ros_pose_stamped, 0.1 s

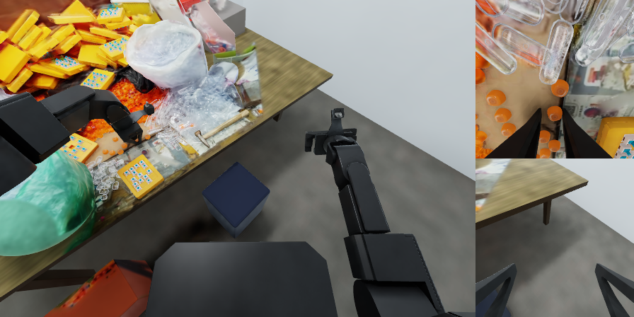R 608 -271 71, 83 -9 -55, -1 -99 14, 99. L 618 375 17, 1 0 -100, -74 -67 -1, 26. Base. Camera 221 27 584, 49 -2 -87, -1 -100 2
right_pose: {position: {x: 0.6078, y: -0.2715, z: 0.0706}, orientation: {x: 0.879, y: 0.028, z: 0.472, w: 0.064}}
right_gripper: {position: 0.0991}
left_pose: {position: {x: 0.6177, y: 0.3750, z: 0.0171}, orientation: {x: -0.914, y: 0.405, z: -0.005, w: 0.001}}
left_gripper: {position: 0.0261}
base: {forward: 0.0000, left: 0.0000, turn_left: 0.000}

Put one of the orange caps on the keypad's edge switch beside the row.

right_pose: {position: {x: 0.6078, y: -0.2713, z: 0.0706}, orientation: {x: 0.879, y: 0.029, z: 0.472, w: 0.064}}
left_pose: {position: {x: 0.6170, y: 0.3749, z: 0.0171}, orientation: {x: -0.913, y: 0.408, z: -0.004, w: -0.001}}
left_gripper: {position: 0.0175}
